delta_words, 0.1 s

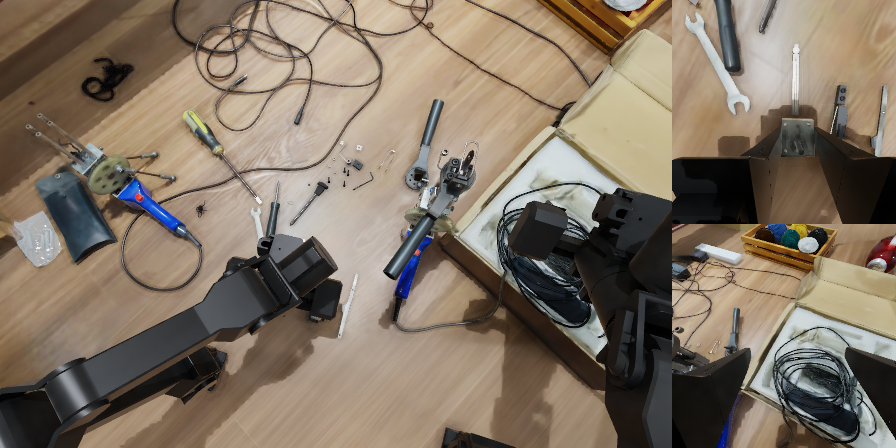R 308 494 142, 23 66 72, 95 1 -31, 86. L -80 732 95, 8 96 25, 97 -2 -23, 26. Camera 778, 0 96 27, 100 0 0

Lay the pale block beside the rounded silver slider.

R right 0 tipaway 0 L left 4 down 14 near 35 cw 5 close 13
